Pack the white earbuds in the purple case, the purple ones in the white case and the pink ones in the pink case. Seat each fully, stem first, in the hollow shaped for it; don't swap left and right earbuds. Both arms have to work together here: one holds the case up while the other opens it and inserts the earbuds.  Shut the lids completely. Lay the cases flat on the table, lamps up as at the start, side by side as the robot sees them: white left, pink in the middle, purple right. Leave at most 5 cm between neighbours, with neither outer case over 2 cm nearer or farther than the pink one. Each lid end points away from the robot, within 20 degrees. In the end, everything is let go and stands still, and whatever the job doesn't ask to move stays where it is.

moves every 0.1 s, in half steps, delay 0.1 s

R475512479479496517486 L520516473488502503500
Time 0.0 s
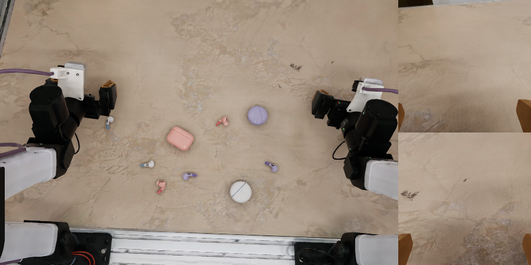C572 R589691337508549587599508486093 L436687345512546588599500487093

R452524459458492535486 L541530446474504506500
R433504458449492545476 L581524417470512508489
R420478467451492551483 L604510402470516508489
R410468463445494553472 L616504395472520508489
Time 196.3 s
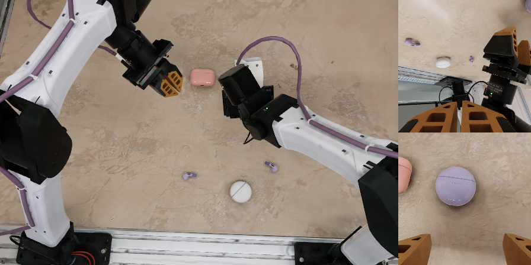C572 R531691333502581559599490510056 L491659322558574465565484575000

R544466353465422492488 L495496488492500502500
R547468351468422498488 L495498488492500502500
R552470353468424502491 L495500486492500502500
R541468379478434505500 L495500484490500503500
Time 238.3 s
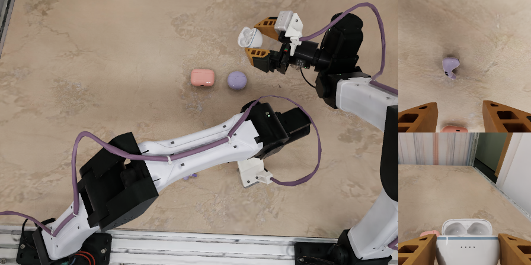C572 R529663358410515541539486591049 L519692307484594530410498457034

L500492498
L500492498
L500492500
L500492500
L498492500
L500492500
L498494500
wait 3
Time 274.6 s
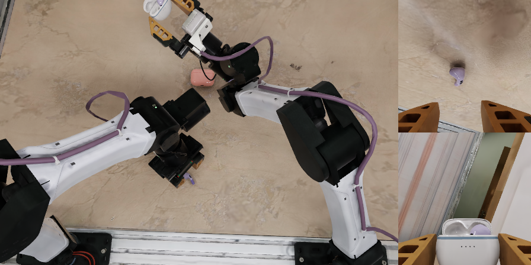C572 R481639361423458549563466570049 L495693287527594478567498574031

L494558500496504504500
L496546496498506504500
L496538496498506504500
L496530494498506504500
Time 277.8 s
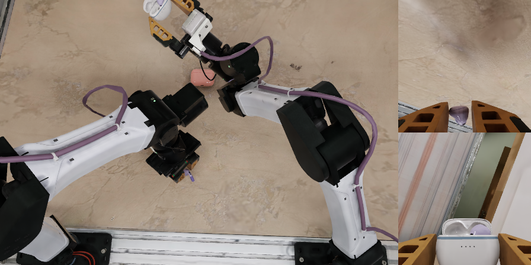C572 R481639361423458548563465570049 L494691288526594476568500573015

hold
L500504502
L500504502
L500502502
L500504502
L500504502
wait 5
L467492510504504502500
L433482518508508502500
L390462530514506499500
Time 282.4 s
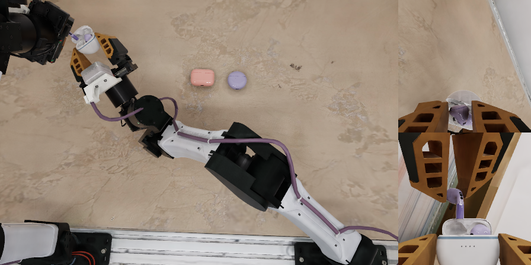C572 R445647347446456572584461539049 L438641346509581558550446567015

R502496498
R500496498
hold
hold
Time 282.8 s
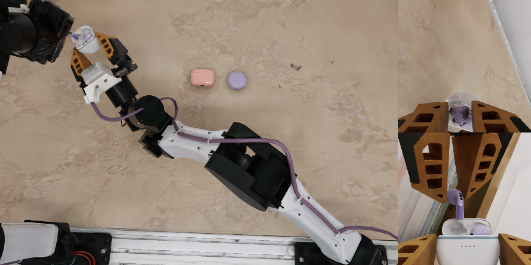C572 R445647347446456572584462539049 L438641347509580559550445567015

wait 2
L500502502500500500500
L502506502
L506510502
L508516500
L508520498
L504516496
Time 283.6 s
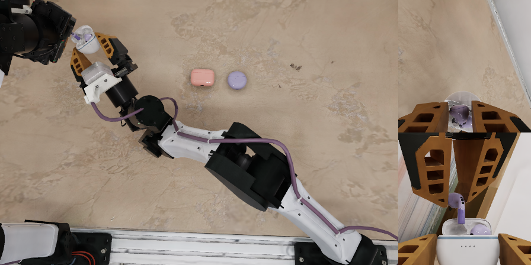C572 R445647347446456572584462539049 L438642347509581558550446567015

L500504498
hold
hold
hold
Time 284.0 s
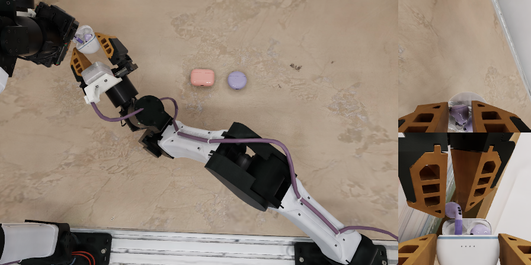C572 R445647347446456572584462539049 L439644347509581558550446568015

hold
hold
L500496496
L500494498
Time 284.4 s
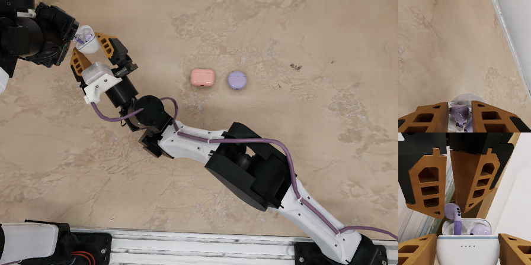C572 R445647347446456572584462539049 L439644347509581558550446568015

L502496498
hold
hold
hold
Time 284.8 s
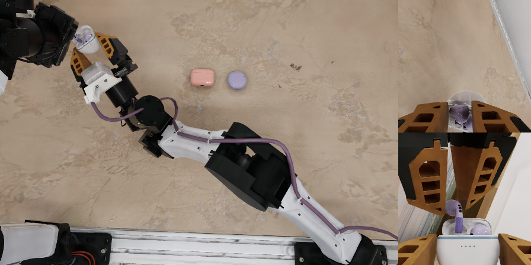C572 R445647347446456572584462539049 L439643346509580559550445567015

hold
L500504500
L502508500
L504508498
L506506498
L510500497
L512498499
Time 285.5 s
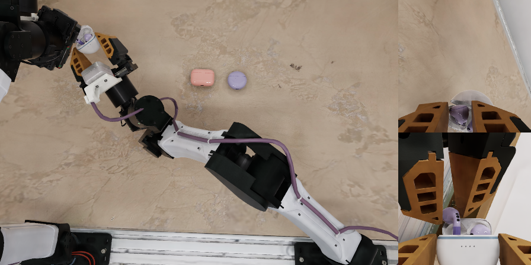C572 R445647347446456572584462539049 L439645346509581558550446568015

L512498499
L510502499
L508508498
L508512498
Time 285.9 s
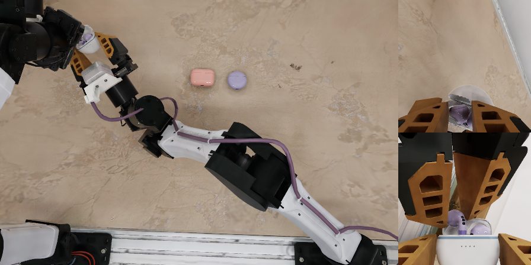C572 R445647347447456572584462539049 L441645346509581558550446567015

L504510500
L502504500
hold
hold
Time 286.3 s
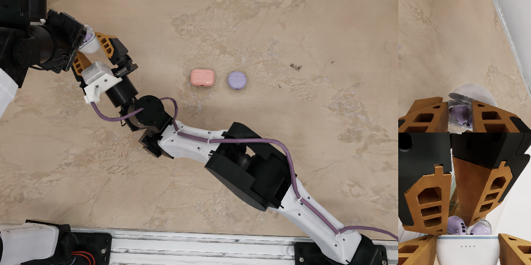C572 R445647347447456572584462539049 L442646345509580559550445567015

hold
L502504498
L502502498
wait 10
L502502500498500500514
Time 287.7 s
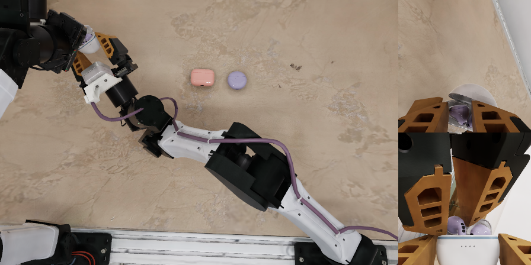C572 R445647347447456572584462539049 L442646345509580559550445567015

L502502500498500500510
L502504498498500500505
R502496498 L500504496
R502496498 L500504498
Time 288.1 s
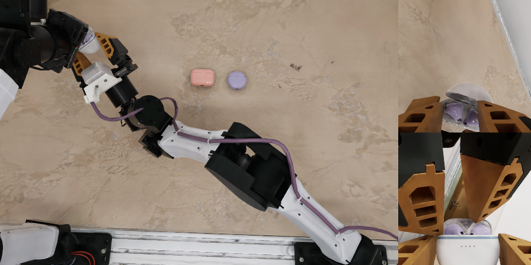C572 R445647347446456572584462539049 L442646346509580560550445567025

R502496498 L500504498
L500506494496502500500
L500508492494502500500
L495498488494502500500
L491490484494502500500
R500494496502498504500 L487484477492502500500
R498492492502494506500 L484476473492502500500
R513510477494484498500 L486458467492506498500
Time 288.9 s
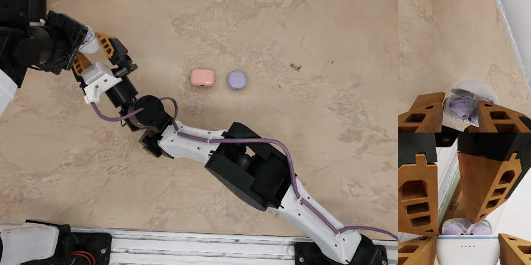C572 R445647347446456572584462539049 L442646344509582557550447568025

R528530464488476493500 L484440465494510496500
R545550447477468483500 L496444466487518487500
R559530438475462487500 L512466463477528479500
R574512436475462491500 L538516462458538470500
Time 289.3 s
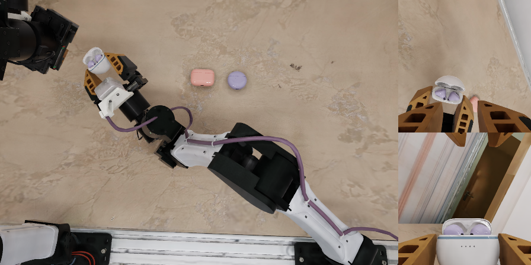C572 R449660340435470569574457551049 L441638339513584553551448569025

R582510435474462494500 L558562463444548461500
R577514443476468493500 L566592464435546454495
R567518454478474493500 L566594466437542448495
R538502470486482499500 L557578477449532451494
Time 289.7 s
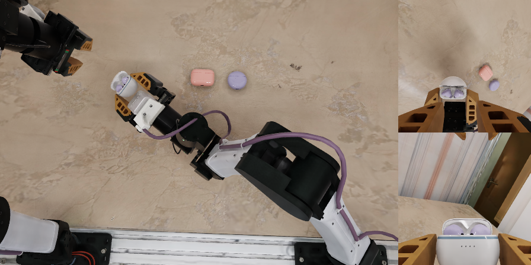C572 R462667331422486561561460568049 L448648335535590525555458572022

R519486483494488504500 L549566485461524456494
R506476492498494506500 L539556488472516468494
R508476494498496506500 L531556484479512475494
R510476497498498506500 L521540485485508483495
